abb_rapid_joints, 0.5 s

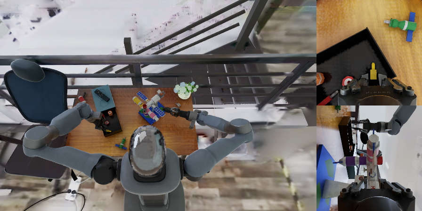R joints 18 33 -96 86 -37 25 57, 472 -89 161, 30 95 2, -1 -2 100, 25. L joints 113 22 -53 -98 -28 0 55, 372 355 44, -6 -25 -97, -98 17 1, 24. Camera -157 -35 1370, 48 -1 -88, -2 -100 0
T_ROB_R: MoveAbsJ [18.2,33.0,-96.1,86.3,-37.4,24.5,57.0], vmax, fine, tool0;
T_ROB_R: g_MoveTo 24.6;
T_ROB_L: MoveAbsJ [113.3,22.5,-52.8,-98.0,-28.3,0.2,55.0], vmax, fine, tool0;
T_ROB_L: g_MoveTo 24.2;

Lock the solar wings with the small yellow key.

T_ROB_R: g_MoveTo 25.1;
T_ROB_L: MoveAbsJ [116.7,23.8,-53.2,-97.5,-28.8,0.1,52.1], vmax, fine, tool0;
T_ROB_L: g_MoveTo 24.1;
